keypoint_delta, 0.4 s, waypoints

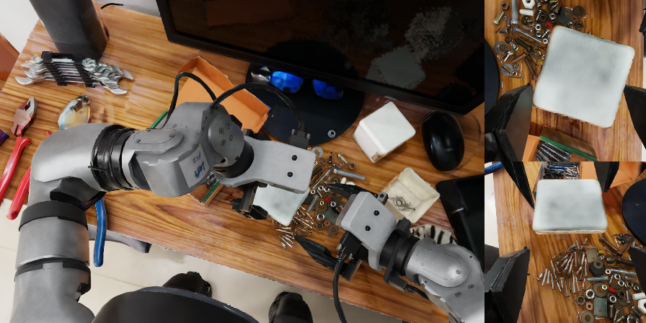R 101 566 92, -72 51 47, 55 0 84, 78. L 39 561 127, 47 87 -15, -28 -2 -96, 69. Camera 669, 0 96 28, 100 0 0

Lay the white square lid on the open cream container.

R475503513498503490501505499 L500500500511501539489499461
